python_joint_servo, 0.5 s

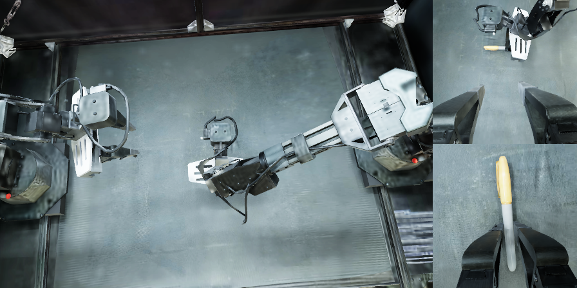R joints 11 32 2 -28 63 119, -3 -17 17, 43 1 -90, -4 -100 -3, 10. L joints -6 -34 38 12 44 -17, -3 153 261, 6 -68 -73, -100 -9 -1, 42. Camera -235 3 863, 33 -2 -94, -9 -100 -1
right.servo_j([0.190, 0.553, 0.033, -0.488, 1.105, 2.077])
right.gripper.move(0.010)
left.servo_j([-0.110, -0.601, 0.665, 0.206, 0.765, -0.293])
left.gripper.move(0.042)

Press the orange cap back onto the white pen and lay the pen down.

right.servo_j([0.191, 0.564, 0.037, -0.494, 1.092, 2.086])
right.gripper.move(0.000)
